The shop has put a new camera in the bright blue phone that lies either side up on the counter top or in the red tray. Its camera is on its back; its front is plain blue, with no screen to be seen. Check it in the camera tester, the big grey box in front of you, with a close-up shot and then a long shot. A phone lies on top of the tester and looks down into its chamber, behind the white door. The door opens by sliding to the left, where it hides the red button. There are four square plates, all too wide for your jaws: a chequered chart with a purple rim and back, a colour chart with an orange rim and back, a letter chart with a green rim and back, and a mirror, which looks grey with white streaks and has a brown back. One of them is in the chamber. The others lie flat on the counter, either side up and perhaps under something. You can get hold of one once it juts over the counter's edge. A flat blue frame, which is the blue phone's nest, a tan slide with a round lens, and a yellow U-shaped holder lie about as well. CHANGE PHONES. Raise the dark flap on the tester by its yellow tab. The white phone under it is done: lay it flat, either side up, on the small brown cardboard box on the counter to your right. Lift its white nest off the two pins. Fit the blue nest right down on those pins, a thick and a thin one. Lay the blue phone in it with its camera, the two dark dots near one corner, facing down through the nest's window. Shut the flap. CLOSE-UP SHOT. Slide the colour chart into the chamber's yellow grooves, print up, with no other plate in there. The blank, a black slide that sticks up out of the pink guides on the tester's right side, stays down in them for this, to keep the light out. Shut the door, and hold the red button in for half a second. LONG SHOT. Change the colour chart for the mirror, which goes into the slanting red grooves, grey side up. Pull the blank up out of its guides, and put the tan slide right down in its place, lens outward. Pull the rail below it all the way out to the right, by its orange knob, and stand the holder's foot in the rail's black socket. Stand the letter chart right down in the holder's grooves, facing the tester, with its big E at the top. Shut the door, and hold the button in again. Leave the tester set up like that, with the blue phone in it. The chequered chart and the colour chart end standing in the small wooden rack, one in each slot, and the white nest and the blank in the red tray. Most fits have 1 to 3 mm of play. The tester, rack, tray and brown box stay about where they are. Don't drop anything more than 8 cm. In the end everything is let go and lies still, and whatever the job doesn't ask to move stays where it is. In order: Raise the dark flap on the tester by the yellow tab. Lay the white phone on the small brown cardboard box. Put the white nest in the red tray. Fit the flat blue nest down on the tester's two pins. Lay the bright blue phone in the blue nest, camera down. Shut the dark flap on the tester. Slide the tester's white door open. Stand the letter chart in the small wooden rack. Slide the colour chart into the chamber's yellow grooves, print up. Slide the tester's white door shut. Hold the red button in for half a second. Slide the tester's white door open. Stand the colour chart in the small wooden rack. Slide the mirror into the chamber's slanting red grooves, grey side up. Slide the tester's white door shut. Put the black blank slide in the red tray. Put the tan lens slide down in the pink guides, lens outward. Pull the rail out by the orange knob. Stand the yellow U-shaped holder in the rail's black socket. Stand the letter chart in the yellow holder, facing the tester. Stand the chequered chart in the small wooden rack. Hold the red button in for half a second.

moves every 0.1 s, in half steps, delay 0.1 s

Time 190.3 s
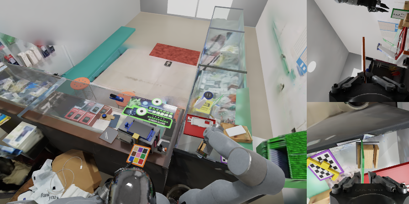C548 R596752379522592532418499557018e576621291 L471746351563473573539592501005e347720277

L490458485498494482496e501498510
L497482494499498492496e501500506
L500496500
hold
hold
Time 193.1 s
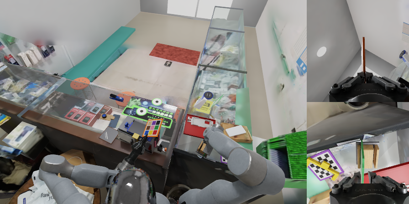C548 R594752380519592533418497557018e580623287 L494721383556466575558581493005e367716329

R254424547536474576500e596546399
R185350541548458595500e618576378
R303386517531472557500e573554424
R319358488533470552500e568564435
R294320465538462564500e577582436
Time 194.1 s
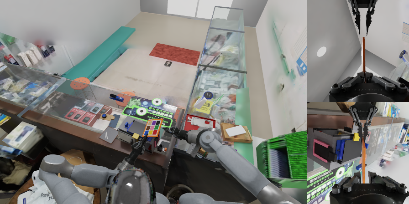C548 R517706382434551556442419506018e606643264 L494722383556466575558581493005e367716329

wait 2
R487508510
R476514519
R481514510
R485512510498496500500
R484512516
R490510513
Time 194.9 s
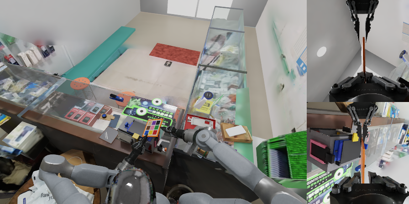C548 R512709385433551555443418506018e606642269 L494722383556466575558581493005e367716329

R489508511
R489506511
R489508511
R493506507
R495504507
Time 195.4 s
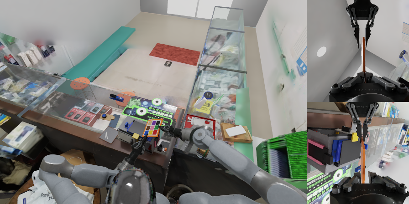C548 R510711387433551554443418506018e605640275 L494722383556466575558581493005e367716329

R495504507
R495506509
R495506509
R495504509
R497502504500500498482
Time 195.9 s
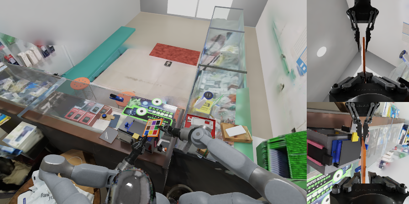C548 R508712388433551554443418506018e605640277 L494722383556466575558581493005e367716329

R498500502500500498482
R500500502500500500490
hold
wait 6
L500500500500500500514
L500500500500500500514
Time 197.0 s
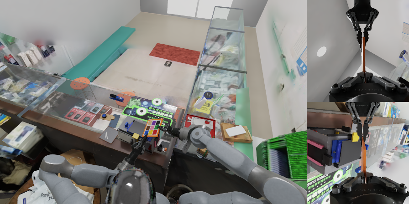C548 R508712389433551554442418506005e604639278 L494722383556466575558581493006e367716329

L500500500500500500511
hold
hold
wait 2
L493506489
L483510478
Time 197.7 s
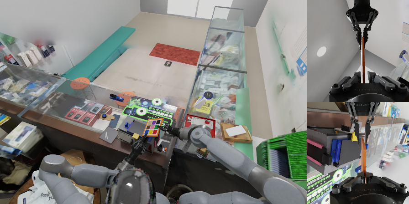C548 R508712389433551554443418506005e604639278 L494722382556466575558581493017e366716328

L478514472
L481512474
L483512478
L486510482
L490506487
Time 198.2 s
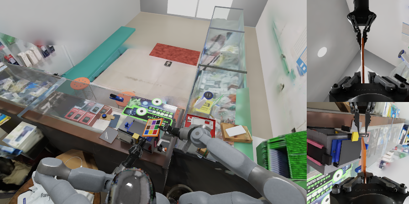C548 R508712389433551554443418506005e604639278 L490724377556466575558581493017e363716324

L491504489
L491504491e488508481
L491506491e487510479
L493504491
L493502491
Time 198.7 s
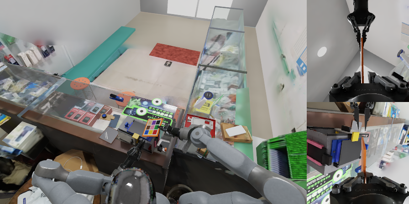C548 R508712389433551554443418506005e604639278 L488726375557466575558581493017e361717322

L493502493
L496502497
hold
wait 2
R526500513495504493496e485486496
R579494535483514476496e456458487
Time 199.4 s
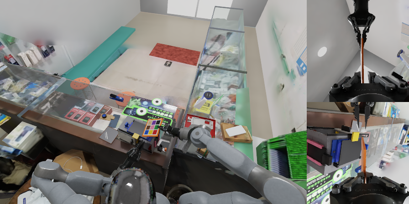C548 R510713389434553553441420508005e602637277 L487726374556466575558581493017e361717321

R619468550478520467496e431440480
R600450544487516473496e437450482
R552464526497508488496e468476490
R515486508
R502496502
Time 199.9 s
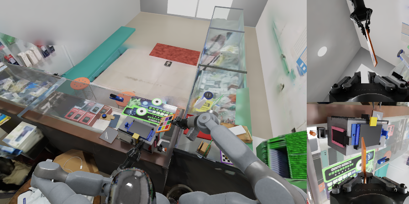C548 R527708395450570551430433523005e593629275 L487726374556466575558581493017e361717321

R500496502
R500496502
R500496502
hold
hold
R535532510493506491496e492492515
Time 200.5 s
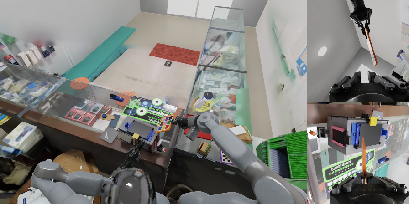C548 R527708395450570552430433523005e591628278 L487726374556466575558581493017e361717321

R626612527476518467496e469478558
R735692525456530437496e443468610
R669634511468522456496e460480582
R686620487468520452496e455488590
R732620469460520436496e445494608
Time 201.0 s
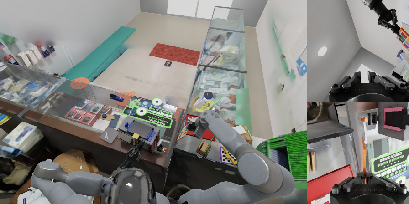C548 R567737398490592537417472548005e584625292 L487726374556466575558581493017e361717321

R703598463463518446496e454502598
R587536485485508478496e477504545
R520508498497502494496
hold
hold
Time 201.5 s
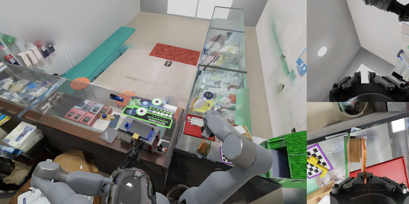C548 R593749394515597522418500557005e577624305 L487726374556466575558581493017e361717321

R500504498
R500504498
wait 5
R500508498498500502496
R502518498496500502496
R502522498
R502520502
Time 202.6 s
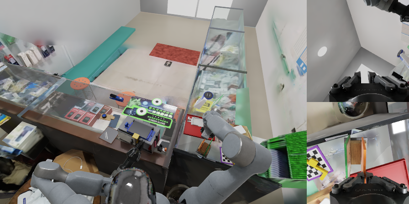C548 R593752393514597520418500557005e578625306 L487726374556466575558581493017e361717321

R500520502
R498522500e521514507
R498524498e521514507
R498524498
R498522498
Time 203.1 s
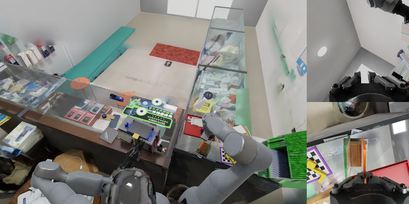C548 R593757393514597520418500557005e581628309 L487726374556466575558581493017e361717321

R498520500
R498516500
R498512500
R498508500
R498508500
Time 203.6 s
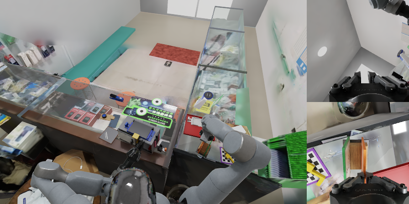C548 R593761393514597520418500557005e581629311 L487726374556466575558581493017e361717321

R498510500
R498512498
R498510498
R498504500
hold
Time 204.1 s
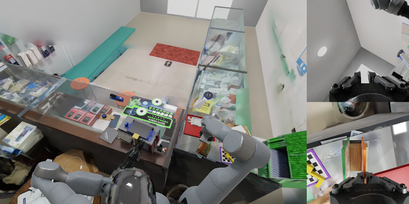C548 R593762393514597520418500557005e582630312 L487726374556466575558581493017e361717321

hold
hold
R498502500500500502516
R498502500500500502516
R500502500500500500513
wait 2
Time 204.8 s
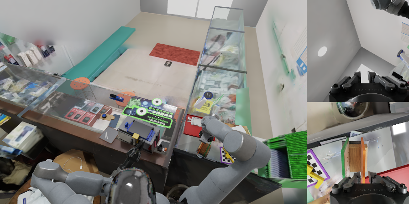C548 R593763393513597520418500557019e582629311 L487726374556466575558581493017e361717321

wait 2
R498484498
R495472495
R493460493
R495456489
R497458490
